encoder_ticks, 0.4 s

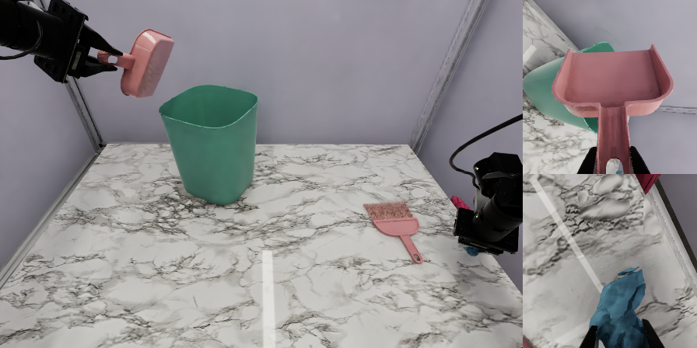R joints -8 85 48 -38 9 18, 286 -476 52, 24 -20 -95, -49 -87 6, 28. L joints -16 90 115 -57 11 -67, 395 253 417, 76 -40 -52, 29 -50 81, 21. Camera -90 -1 568, 77 -1 -64, 0 -100 1
1952,3018,2599,1617,2156,2257,28,1865,3077,3361,1397,2172,1290,21

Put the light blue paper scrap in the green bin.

2006,2974,2718,1536,2113,2257,0,1849,3021,3263,1390,2042,1339,0
